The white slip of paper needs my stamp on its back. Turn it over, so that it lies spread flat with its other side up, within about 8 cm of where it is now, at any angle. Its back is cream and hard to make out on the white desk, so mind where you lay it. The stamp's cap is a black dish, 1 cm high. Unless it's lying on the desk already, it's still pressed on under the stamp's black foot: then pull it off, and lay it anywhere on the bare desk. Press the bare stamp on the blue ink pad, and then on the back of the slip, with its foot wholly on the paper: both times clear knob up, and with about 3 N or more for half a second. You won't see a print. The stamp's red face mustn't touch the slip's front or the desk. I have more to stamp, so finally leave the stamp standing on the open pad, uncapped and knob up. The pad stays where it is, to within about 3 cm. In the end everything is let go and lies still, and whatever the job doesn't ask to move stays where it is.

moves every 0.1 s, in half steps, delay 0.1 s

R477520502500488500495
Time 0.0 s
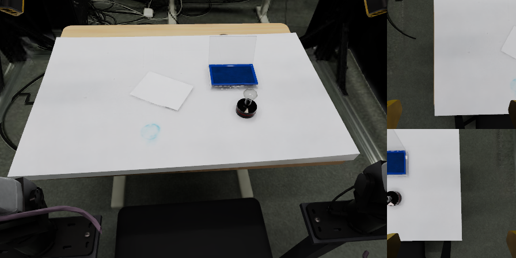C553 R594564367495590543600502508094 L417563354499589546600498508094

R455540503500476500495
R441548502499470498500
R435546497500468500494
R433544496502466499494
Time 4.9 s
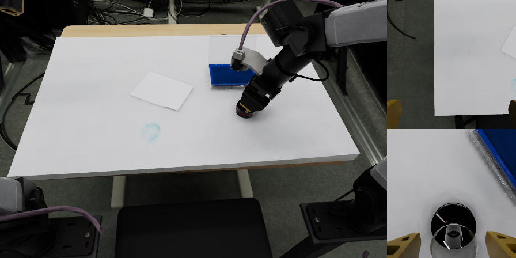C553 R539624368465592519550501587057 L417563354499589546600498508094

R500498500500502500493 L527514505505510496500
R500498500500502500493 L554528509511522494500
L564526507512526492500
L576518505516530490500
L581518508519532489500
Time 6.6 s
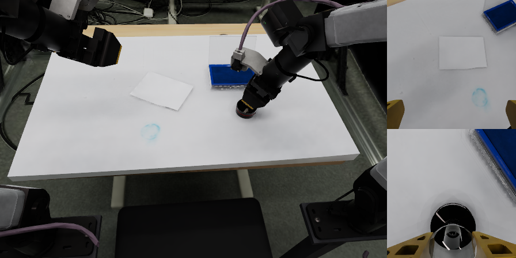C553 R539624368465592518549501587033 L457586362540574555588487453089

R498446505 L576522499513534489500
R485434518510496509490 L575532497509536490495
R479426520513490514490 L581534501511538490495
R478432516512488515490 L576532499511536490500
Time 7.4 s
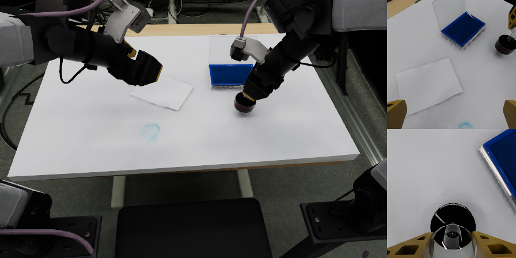C553 R536616367459590513542506591033 L479596366563560549567489427085

R464446519516470528490 L581534495514538491500
R465450516514472527490 L574532493512536492500
R465452514513470525490 L573536491510538492500
R465456514513470525490 L572530494511538490500
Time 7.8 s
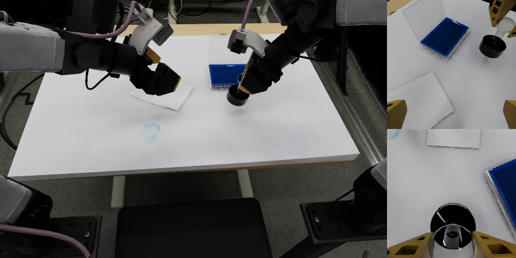C553 R532611368449585511531506595033 L489601368572555543556491418085

R467462514510472524490 L571528492510536492500
R477472512508478518490 L551516488506528494500
R481474511508482516490 L544504493510524492495
R483474512508484516490 L545494501514522491495
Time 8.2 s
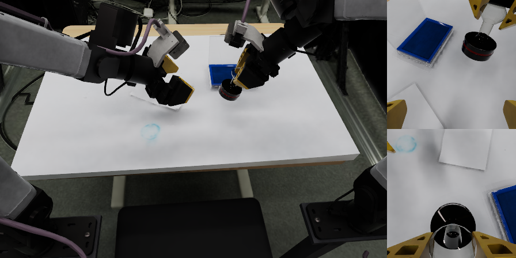C553 R528607368440580507518505598033 L499609368579552533543492410084

R483474512507484514490 L545498501512522492500
R484474514507486514490 L540496501510520492500
R485476512507488513490 L537486504512518492500
R489478510506490511490 L535480505512518492500
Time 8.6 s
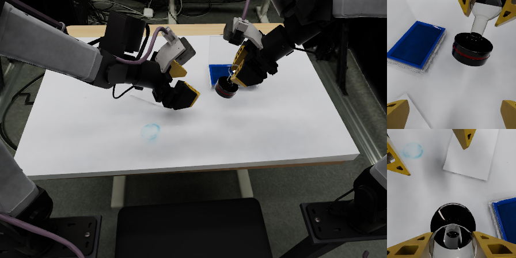C553 R526606369436576504511504599033 L503612368582549529537493407080

R489480510506490511490 L535482505513516493500
R489480512506492511490 L534482505513516493500
R491480512504492511490 L534484505513516493500
R492480513503494509490 L529482505510514492500
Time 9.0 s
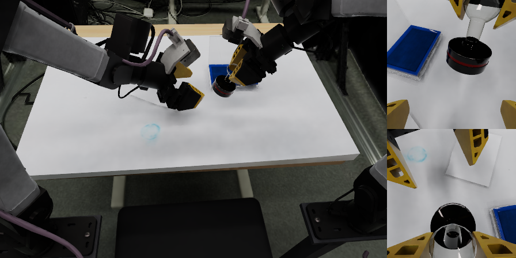C553 R525605369433575502507504600033 L506613368584548526533494406080

R494482513505494507490 L524478502510512492500
R495484510504496505490 L520476502509510495500
R497486510504496505490 L518476502509510495500
R497486510504498505490 L518476502509510495500
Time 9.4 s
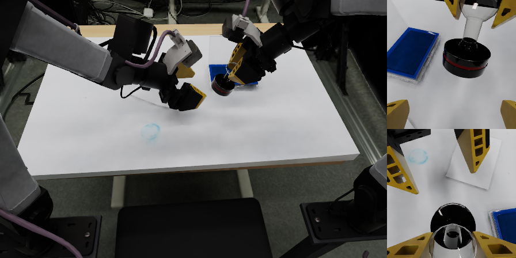C553 R524604369432574502506503600033 L507614368585547525531495405080

R498488507 L518478502509508495500
R498492505 L515484501505506496500
R499496503 L508492499
L504494501
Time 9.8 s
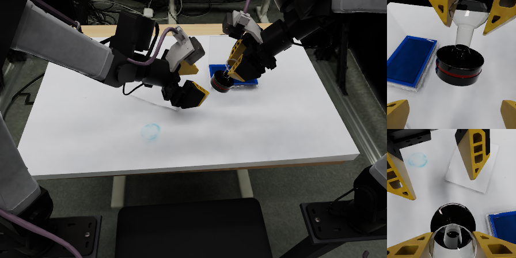C553 R524603370431572502505502600033 L509611369586545524528497404080

L501498502
hold
hold
hold
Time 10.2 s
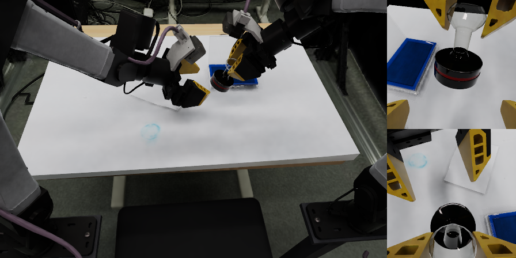C553 R524603370431572502505502600033 L509611369587544523527497404080

hold
L516504503
L532508506
L545512508
L546516511
L543516515496494501500
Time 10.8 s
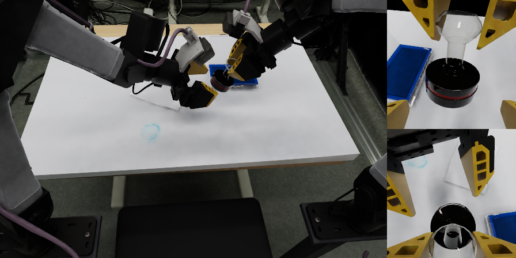C553 R524603370431572502505502600033 L515612369588543521524499403080

L541516515497492503500
L524510515497492503500
L510506511499490503500
L498502511498490501500
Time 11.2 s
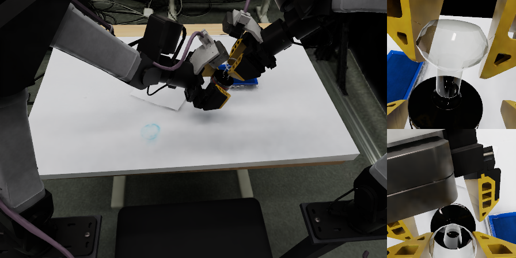C553 R524602370431572502505502600033 L522614369588544520523498403080

L497504510498492501500
L496506506496494501500
L496506506497494503492
L496506506497494503492
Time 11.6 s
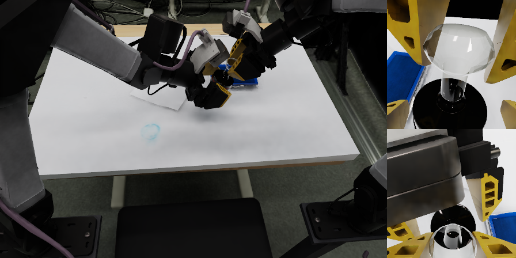C553 R524602370431572502505502600033 L522613370587544522525499403078

L497504503
L498504501
hold
hold
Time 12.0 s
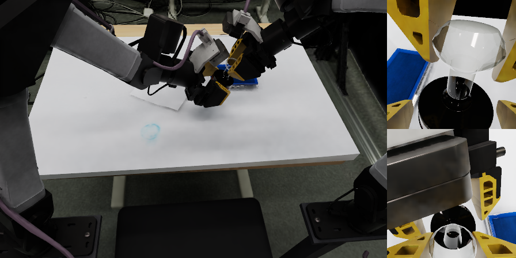C553 R524603370431572502505502600033 L522614371586545524527498404073

hold
hold
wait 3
L500498500501500497493
L500498500501500497493
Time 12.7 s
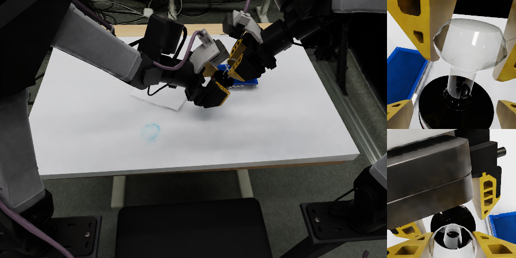C553 R524603370431572502505502600033 L522614371586545523527498404071

hold
hold
hold
L499504498
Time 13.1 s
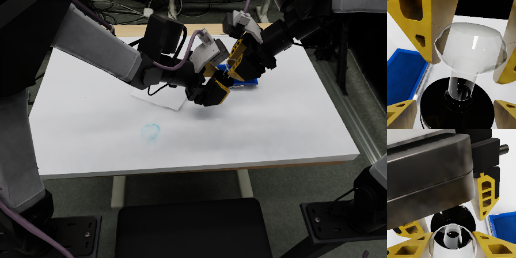C553 R524603370431572502505502600033 L522614371586544524527498404066

L499504496498502501460
L499506496498502501460
L497506497498500501460
L497506497498500501460
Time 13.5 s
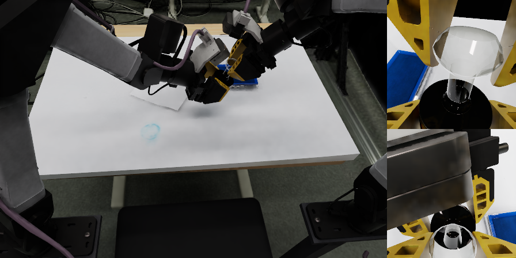C553 R524603370431572502505501600033 L522613371587544524527499404054

L497506497498500501460
R504488499 L495510498
R508476499 L495516498
R511464500 L493520498
R511450507 L491522499
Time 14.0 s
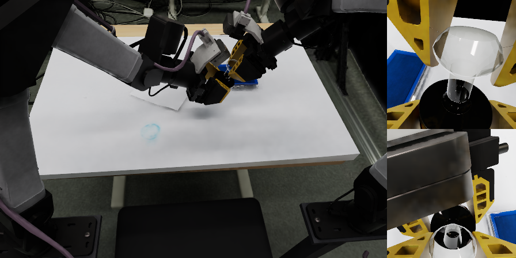C553 R524603370431573501505503600033 L523613370587543523527496404054

R512440509506498504490 L484528502504500505490
R512434509506498506490 L480536503505500507490
R512430511507498508490 L474546505504500511490
R512426511510498509490 L468558505503498514490
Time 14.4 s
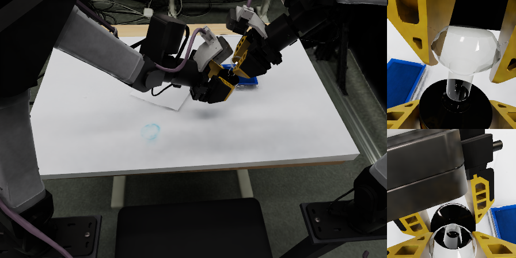C553 R526600369434575499506506600033 L525611369590538521525496403053

R513420512512498511490 L464568506501496515490
R512414515515498512490 L459576510500494517490
R509422514515498514490 L456584509497492520490
R509422514515498514490 L453592510495492523490
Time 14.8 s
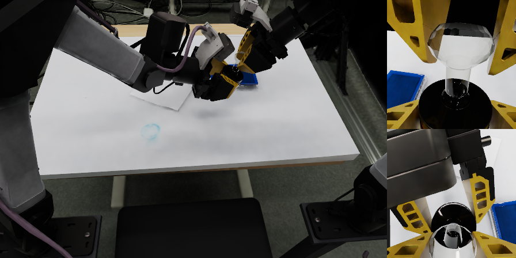C553 R528597369435576498505508600033 L527608369592534520522498402053

R509416514515498514490 L450598509493490524490
R510412516515498514490 L449600512493490524490
R508418518518500515490 L447604512492488526490
R507420519518500515490 L446608515492486526490
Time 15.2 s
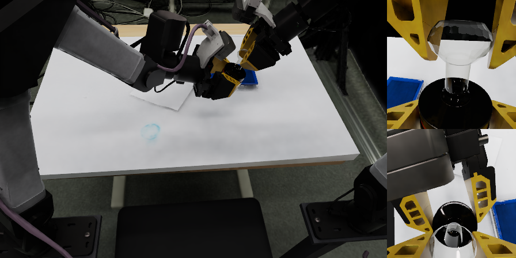C553 R529595368435576497505509600033 L527606369593532519520500402053

R506418517516500516490 L444610515490486527490
R506414517518500515490 L444606515490486525490
R501430510517498511490 L466552518500490513490
R498450501512496509490 L489500517510494503490
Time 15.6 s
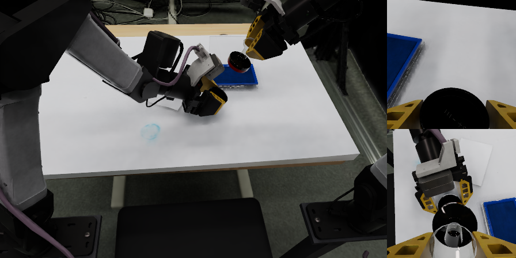C553 R531589370433574499506507600032 L520622368588544519524494403053

R496458501511496507490 L492496513507496502490
R494460502509498507490 L492498513507496502490
R494460502511498507490 L491498512507496502490
R494462502509498507490 L491498512505496502490
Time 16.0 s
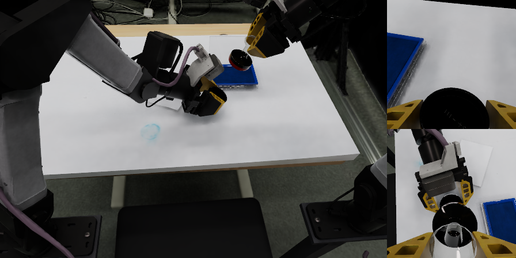C553 R532588370433574499506506600032 L520623369587544520525495403053

R494462502509498507490 L491498512505496502490
R494466500509498507490 L491496512504496501490
R496478499506498504490 L493496509
R498490501 L496496506
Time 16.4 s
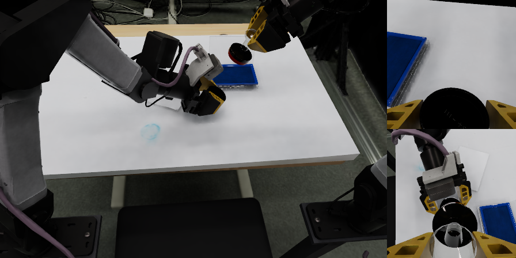C553 R531583370431572501505503600032 L520623370587545522526497403053

L499496503
L500496500
L500496500
L500496500
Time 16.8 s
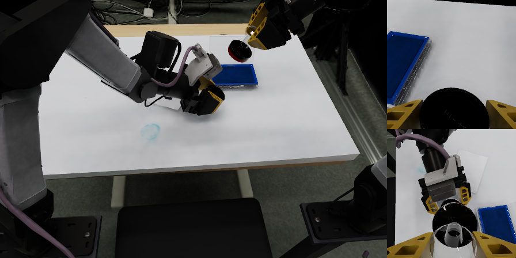C553 R531582370430572502505502600032 L519623370587545523527497404053

L500496500
L500496500
L500496500
L502496499
L502496499
L500496500
L500496500
L502496499
L502496499
hold
L500496500
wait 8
R505514513497516497490 L495510498500516500490
R510526528495530491490 L488520496500530500490
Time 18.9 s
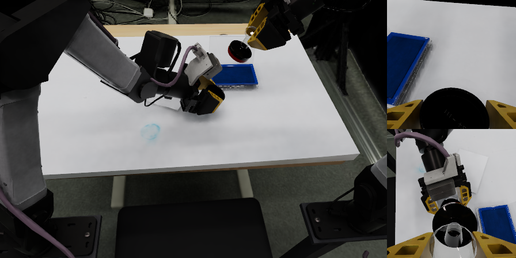C553 R531582371430572502505502600032 L519623370587544522526497404053

R516542535489544487490 L485528495502542499490
R524554532481552483490 L492532494505550496490
R526554531479556482490 L500550489505542496490
R524552532481558483490 L505556490506532494490
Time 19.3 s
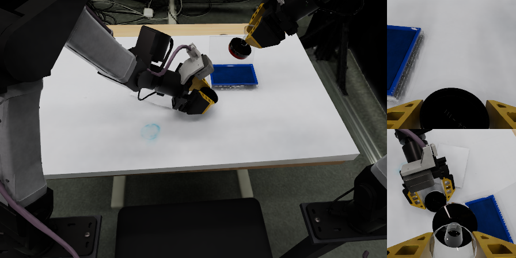C553 R532586378435575514523502597032 L515626370588546508512495401053

R524556532481558483490 L509550490505522496490
R523562530481558481490 L507538495503514497490
R521564531481558481490 L507522502503510497490
R522566533481558481490 L508516504502506495490
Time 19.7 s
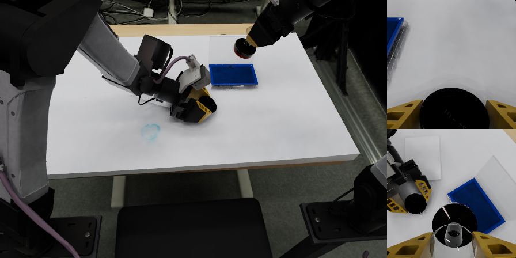C553 R536592385446580526548504588032 L515631368589545501503497400053

R525564534481558481490 L508516504501506497490
R525562534483558483490 L504520501497506499490
R521554537488558483490 L504522499496504499490
R521546541490558482490 L504522499496504499490
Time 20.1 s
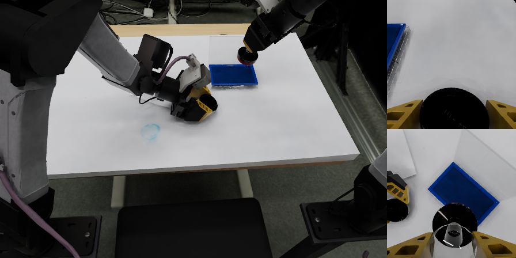C553 R539601390461587531570506571032 L515631369590544502502500400053

R520540544492558484490 L502518499496504499521
R519534548494560483490 L503506501497504499521
R516520533498544488490 L502506499498502501518
R510508518501528491490
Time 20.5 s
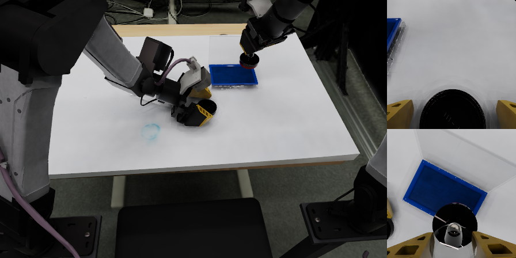C553 R541609397476592533586504551032 L516633369590544499500497400073

R505496507504516494490
R499494504505510496490
R499494503503506497490 L500470500
R497494503503506497490 L500440500
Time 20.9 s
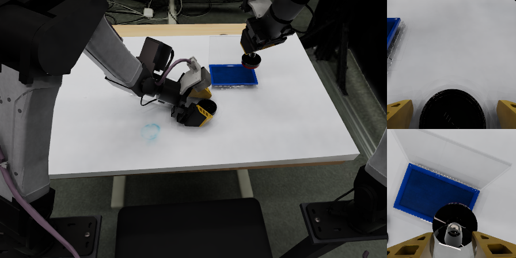C553 R542609398481592534590502544032 L516634369590544498500496400073

R497494503 L501436504
L499420515515500501500
L495416521517502507500
L482430534523506517493
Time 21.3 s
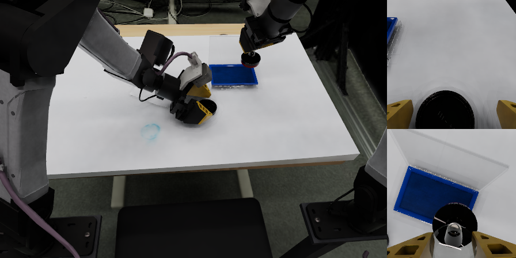C553 R542609398482592535590501543032 L515630368588547496500491400073

L474444552533510527493
L466462561542512534491
L465474563545516537494
L462488562542516542492
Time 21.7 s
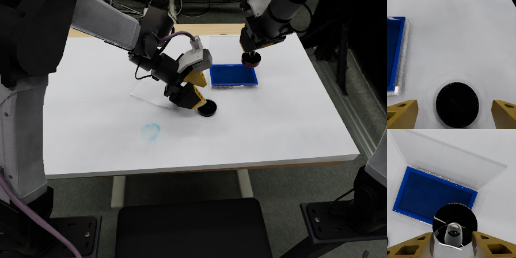C553 R542609398483592536591500542032 L511623372579560492495494400063

L460504561539516546494
L455518558534516549492
L452522557532516550494
L450518558532516550492
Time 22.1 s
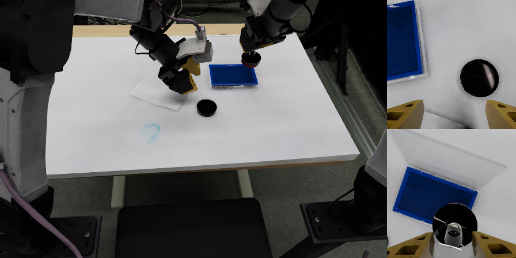C553 R542609398483592536591500542032 L506621380564577495486505401052

L448514558530516551494
L446512557529514551492
L446514557527514552495
L448514552526512550492
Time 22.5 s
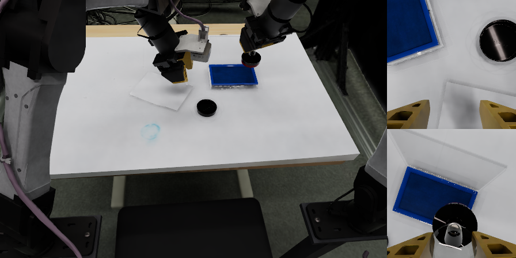C553 R542609398483592536591500542032 L499622387544590500475512404042

L453514548523512547494
L460510537519510542500
L473508526514508529500
L478506521513506525494
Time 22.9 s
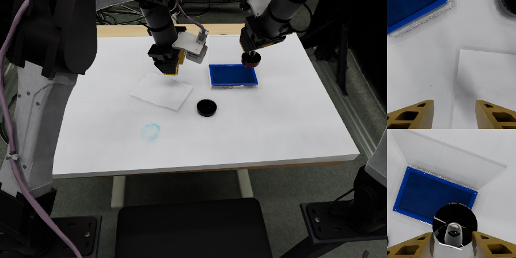C553 R542609398483592536591500542032 L493623394526596506467515407035

L480504515510506524494
L481504517510504524500
L483506517510504522500
L484506514508504523500
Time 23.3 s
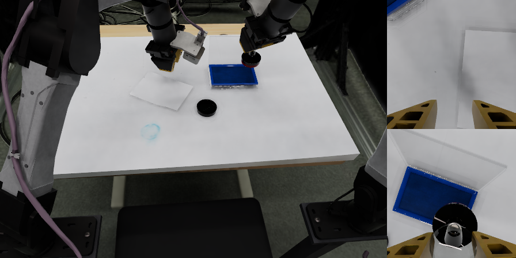C553 R542609398483592536591500542032 L490623397518598510463516408030

L486506513508506523500
L491504510508504516500
L495502504507504513500
L499502498503502509500
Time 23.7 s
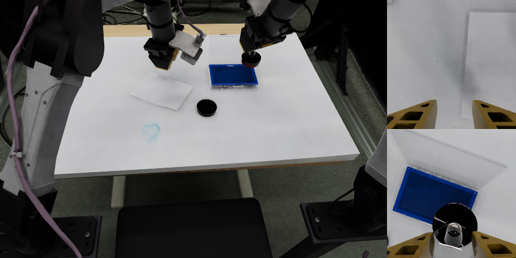C553 R542609398483592536591500542032 L488624399511599512461515409030

L501502497503502509500
L504502499503502508500
L504502499503502508500
L504502499
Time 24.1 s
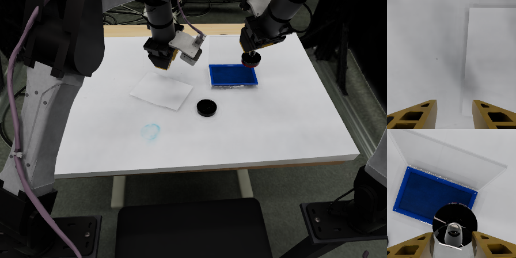C553 R542609398483592536591500542032 L487624399509599513460516410030

hold
hold
hold
hold
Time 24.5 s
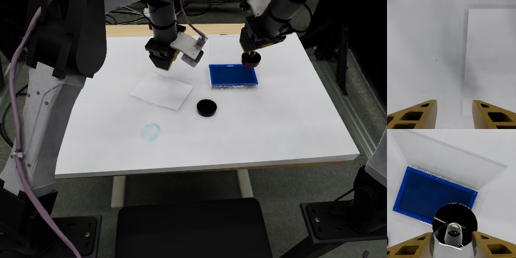C553 R542609398483592536591500542032 L488624399507599513459515410030

hold
hold
L501520496
L501540491500502500500
L498556484
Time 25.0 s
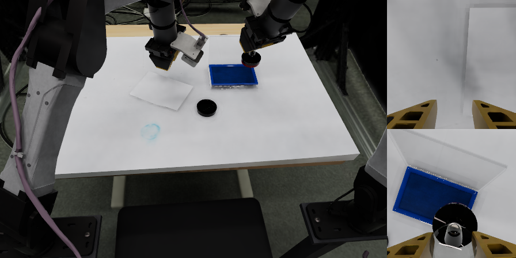C553 R542609398483592536591500542032 L488625399507599514459516410030

L497558478
L498540484
L498528488
L497514491
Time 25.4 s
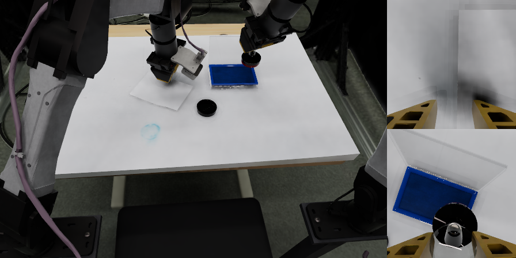C553 R542609398483592536591500542032 L488634398507599513458515410030

L497508491
L497504492
L497504492
L497504492
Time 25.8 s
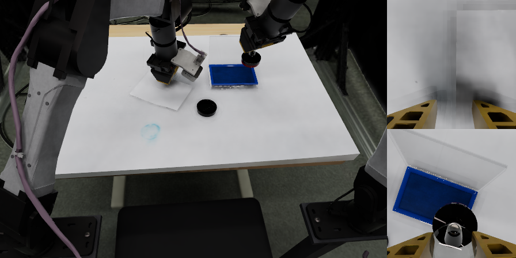C553 R542609398483592536591500542032 L488635398507599513458515410030

L497502492500502500495
L497502492498502501495
L498502494
hold
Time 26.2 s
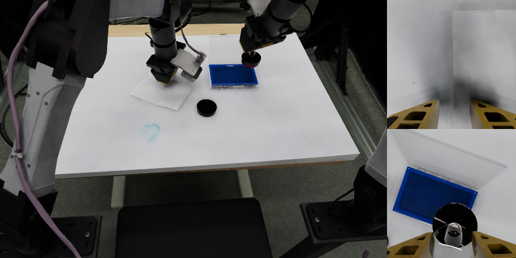C553 R542609398483592536591500542032 L488635397507599513458515410025

L499502496
L499502496
hold
hold
L499500496
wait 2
L499500496499500498475
L499500496499500498475
L499502496499500498492
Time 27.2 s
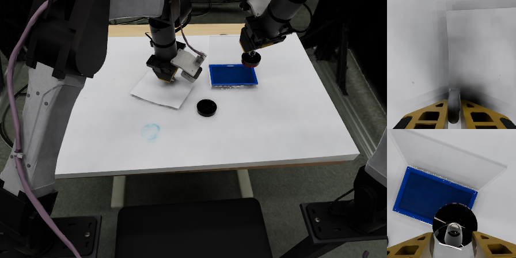C553 R542609398483592536591500542032 L488635397507599513458515410008

L499500496500500500492
L499500496500500500492
L499470498
L500442500
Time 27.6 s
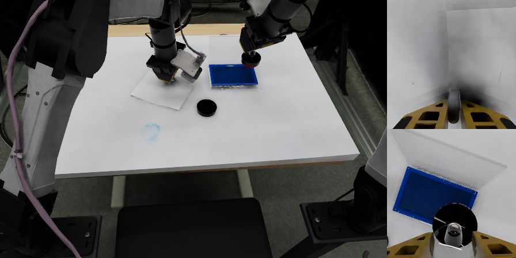C553 R542609398483592536591500542032 L488636397507599513458515411008

L511412519509500495492
L527388552525500487492
L534376567532500482492
L534372567532500482492
